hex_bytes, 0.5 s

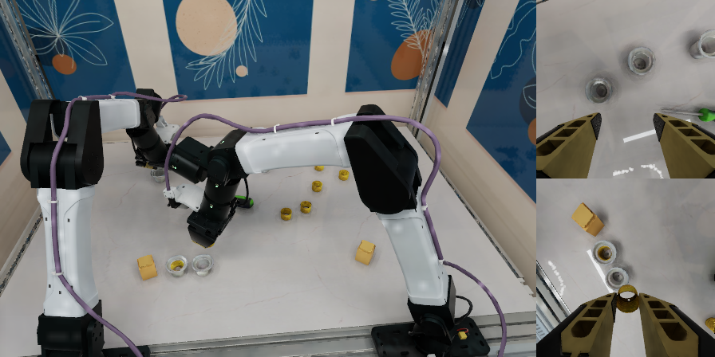R -130 581 513, -29 95 9, 37 2 93, 26. L -273 600 769, 9 92 39, 98 0 -21, 67. Camera 676, 0 64 77, 100 0 0

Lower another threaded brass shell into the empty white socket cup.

7F774B8A080D8017D9C488DC7258FB87B7F66D3453
